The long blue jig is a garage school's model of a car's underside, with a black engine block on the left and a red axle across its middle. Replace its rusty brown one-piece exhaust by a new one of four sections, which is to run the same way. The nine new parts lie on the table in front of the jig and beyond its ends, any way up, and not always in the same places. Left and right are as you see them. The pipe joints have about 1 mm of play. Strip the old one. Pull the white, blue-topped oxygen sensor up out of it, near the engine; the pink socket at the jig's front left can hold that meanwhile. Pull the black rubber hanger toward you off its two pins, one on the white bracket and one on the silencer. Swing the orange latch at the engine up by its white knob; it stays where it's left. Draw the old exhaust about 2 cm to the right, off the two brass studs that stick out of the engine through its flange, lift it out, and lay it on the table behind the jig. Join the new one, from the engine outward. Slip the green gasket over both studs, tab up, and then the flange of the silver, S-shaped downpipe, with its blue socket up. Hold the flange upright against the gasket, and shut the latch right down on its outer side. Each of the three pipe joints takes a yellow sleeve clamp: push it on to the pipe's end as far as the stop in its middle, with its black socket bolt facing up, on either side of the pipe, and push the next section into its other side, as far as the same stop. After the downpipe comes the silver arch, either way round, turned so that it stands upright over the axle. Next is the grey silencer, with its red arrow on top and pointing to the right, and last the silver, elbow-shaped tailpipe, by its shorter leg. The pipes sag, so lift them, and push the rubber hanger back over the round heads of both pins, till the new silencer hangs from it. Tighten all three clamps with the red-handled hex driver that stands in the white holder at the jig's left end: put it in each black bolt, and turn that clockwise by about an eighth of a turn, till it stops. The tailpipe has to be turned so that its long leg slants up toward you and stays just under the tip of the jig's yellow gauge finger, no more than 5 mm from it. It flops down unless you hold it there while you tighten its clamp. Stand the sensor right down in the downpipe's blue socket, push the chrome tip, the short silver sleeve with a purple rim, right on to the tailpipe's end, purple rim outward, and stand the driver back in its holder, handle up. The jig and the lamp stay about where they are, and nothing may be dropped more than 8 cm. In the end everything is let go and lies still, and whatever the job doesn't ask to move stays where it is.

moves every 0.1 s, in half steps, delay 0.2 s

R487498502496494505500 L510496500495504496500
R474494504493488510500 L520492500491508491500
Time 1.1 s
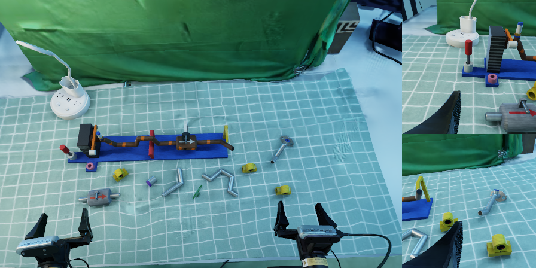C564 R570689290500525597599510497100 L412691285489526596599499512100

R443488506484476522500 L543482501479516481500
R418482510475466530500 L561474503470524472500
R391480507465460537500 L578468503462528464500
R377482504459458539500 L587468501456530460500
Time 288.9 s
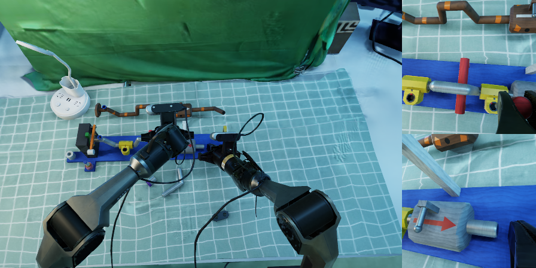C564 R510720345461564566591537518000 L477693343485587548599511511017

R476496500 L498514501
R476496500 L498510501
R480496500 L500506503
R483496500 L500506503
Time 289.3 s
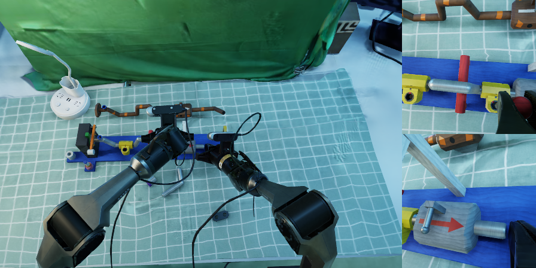C564 R508720345461564566591537518000 L477694343485587547599512511017

R484498499 L498506504
R487496499 L500506503
R487496499 L498504501
R487496499
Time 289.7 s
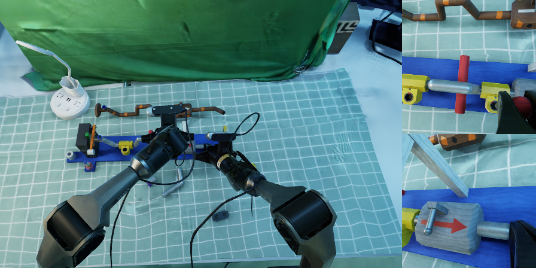C564 R507720345461565566591537517000 L477694343485587547599511511017

R487496499
R489496498
R489496498
R489496498
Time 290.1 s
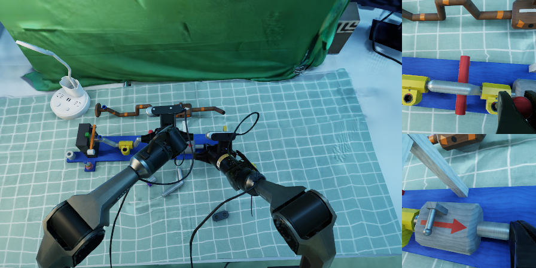C564 R507720346462566565591537517000 L477695344485587547599511511017

R492496499
R492496499
R492496499
R492496499
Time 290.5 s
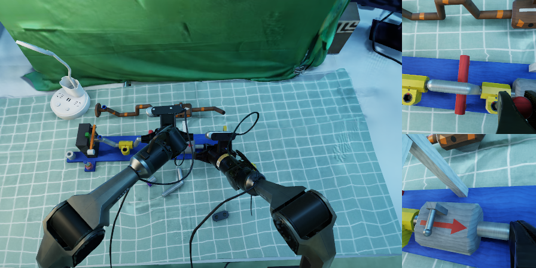C564 R507721345462566565592537517000 L477695343485587547599511511017

R492496499
R492496499
R493496500
R493496500
R493496500
R494496499
R494496499
R494496499
R494496499
R494496499
R494496499
R494496499
R494496499 L498498501
R494496499 L498498501497498500490
R494496499 L497498502
R494496499 L497498502496498498490
R494496499 L494500502
R494496499 L496502501496498501490
R494496499 L496502501
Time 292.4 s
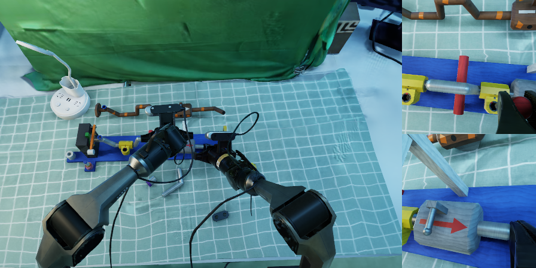C564 R507721345462566565592537517000 L477695344487588546599509512017

R494496499
R494496499 L497504500
R494496499 L497504500
R494496499 L500504500
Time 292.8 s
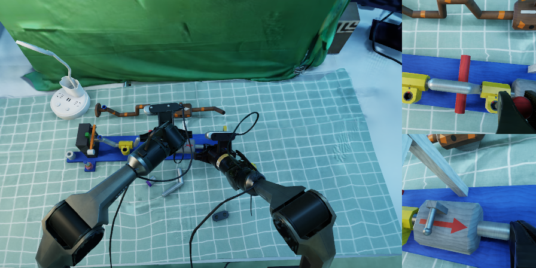C564 R507721345462566565592537517000 L476694344486588545599509513017

R494496499
R494496499
R494496499
R494496499
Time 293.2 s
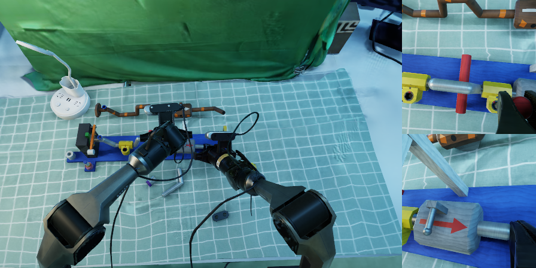C564 R507721345462566565592537517000 L476695344485588545599510513017

R494496499
R494496499
R494496499
R494496499
R494496499
R494496499
R494496499
R494496499 L500504500
R494496499 L500506500
R494496499 L499508498
R494496499 L499510498
R494496499 L499510498
R494496499 L501508502
R494496499 L501506502
R494496499 L501506502
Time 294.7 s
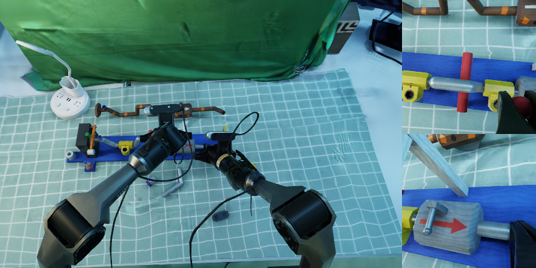C564 R507721345462566565592537517000 L476696343485589544599511512017

R494496499 L501506502
R494496499 L500504503
R494496499 L500504503
R494496499 L498504501
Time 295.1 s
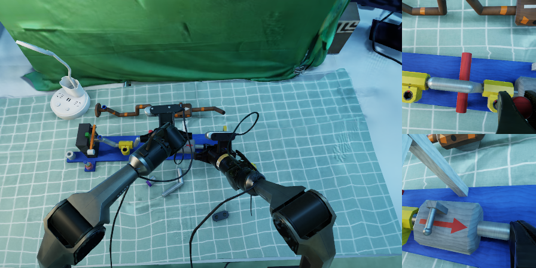C564 R507721345462566565592537517000 L476696343485589544599510512017

R494496499
R494496499
R494496499
R494496499
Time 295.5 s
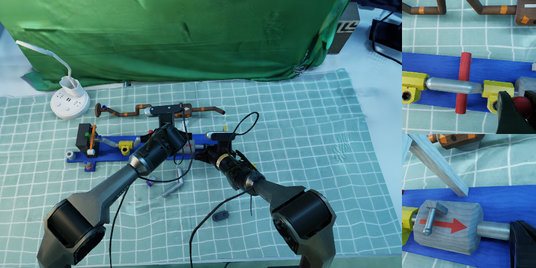C564 R507721345462566565592537517000 L476697344486589544599510512017

R494496499
R494496499
R494496499
R494496499
R494496499
R494496499 L500498500
R494496499
R494496499 L500502500
R494496499 L499504498
R494496499 L500506497
R494496499 L499504498
R494496499
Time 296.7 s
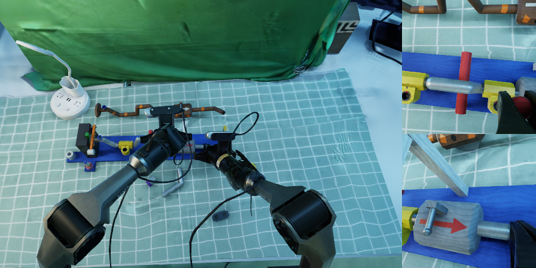C564 R507721345462566565592537517000 L476698343485588544599510512017

R494496499
R494496499
R494496499
R494496499
R494496499
R494496499
R494496499
R494496499
R494496499
R494496499
R494496499
R494496499
R494496499 L502500499500506500490
R494496499 L502500499500512497490
R494496499 L503500500499526496490
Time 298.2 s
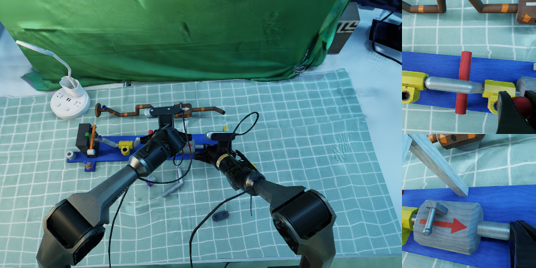C564 R507721345462566565592537517000 L476698343486588545599510512017

R494496499 L504500502497538495490
R494496499 L508502501495548494490
R494496499 L507502500494552492490
R494496499 L507502500496556491490
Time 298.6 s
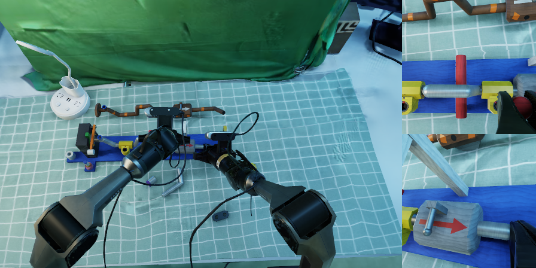C564 R507721345462566565592537517000 L476697343498589545599507491017

R494496499 L507502500497556492490
R494496499 L509502499497556492490
R494496499 L509502499497556492490
R494496499 L509502499498558494490
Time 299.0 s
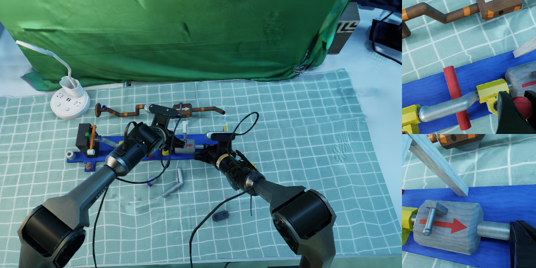C564 R507721345462566565592537517000 L477697344514590541594501466017

R494496499 L509502499498558494490
R494496499 L508502497498552494490
R494496499 L508502497499548496490
R496496501 L507502500498536497490
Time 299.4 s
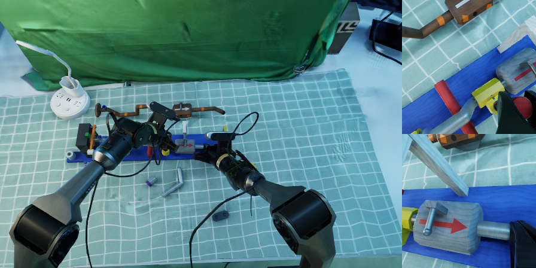C564 R507721345462566565592537517000 L477697343529590534581496441017

R494496499 L507502500499526498490
R494496499 L506504501499516498490
R496496501 L504504502500510500490
R496496501 L504504502500506500490
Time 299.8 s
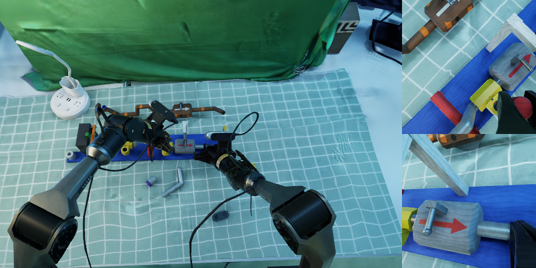C564 R507721345462566565592537517000 L478697343535589528571495430017

R496496501 L504504502
R494496499 L504502502
R496496501 L504502502
R496496501 L502502503
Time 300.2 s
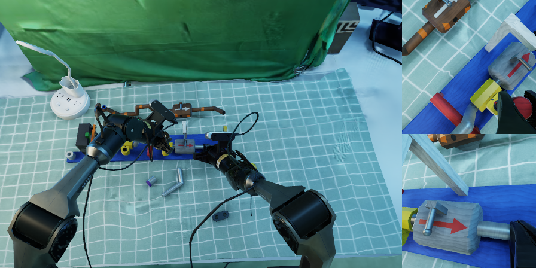C564 R507721345462566565592537517000 L478697343535589528570495429017

R496496501 L502502503
R496496501
R496496501
R496496501
